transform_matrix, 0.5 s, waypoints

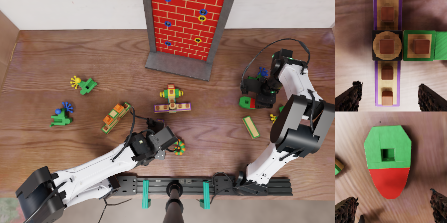R 345 -354 63, 0 0 -100, 97 -24 0, 70. L 146 80 71, 26 -6 -96, -20 -98 1, 52. Camera 0 21 873, 34 1 -94, 0 -100 -1
right matrix: 0.238 0.971 -0.002 0.345 0.971 -0.238 -0.002 -0.354 -0.002 -0.001 -1.000 0.063; gripper: 0.070
left matrix: 0.945 -0.199 0.259 0.146 -0.189 -0.980 -0.064 0.080 0.267 0.012 -0.964 0.071; gripper: 0.052

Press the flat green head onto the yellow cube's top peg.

right matrix: 0.233 0.972 -0.006 0.341 0.972 -0.233 0.000 -0.356 -0.002 -0.006 -1.000 0.017; gripper: 0.071
left matrix: 0.947 -0.198 0.252 0.156 -0.190 -0.980 -0.054 0.079 0.258 0.003 -0.966 0.026; gripper: 0.054
